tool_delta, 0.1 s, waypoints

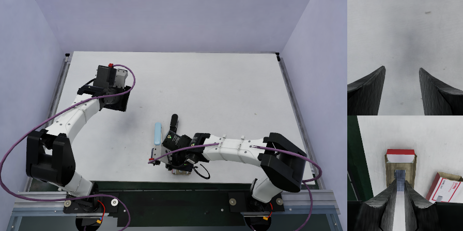R 34 910 299, -34 94 3, 6 -1 100, 12. L -222 824 538, 13 82 56, 97 0 -23, 47. Camera 946, 0 86 51, 100 0 0

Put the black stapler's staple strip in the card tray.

R504498501503502500494 L500500500501500500501
